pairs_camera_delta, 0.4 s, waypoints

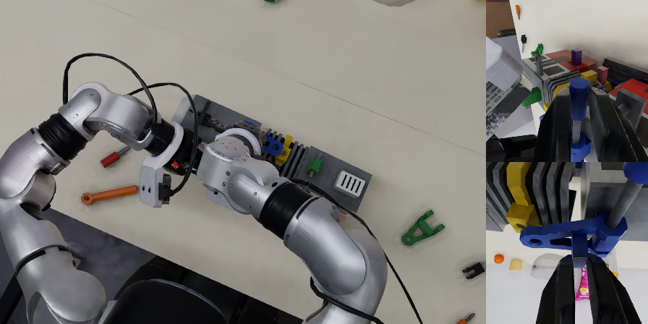R 20 -41 807, 27 -25 93, -90 -40 16, 10. L -37 22 812, 68 48 55, -58 -9 81, 13. Camera 946, 0 -25 -97

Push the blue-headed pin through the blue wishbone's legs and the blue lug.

R: position x=+0 y=+0 z=-1 rotation rx=+0.0 ry=+0.2 rz=+0.1 grip=-10 | L: position x=+4 y=-10 z=+2 rotation rx=-0.2 ry=+0.2 rz=-0.4 grip=-13
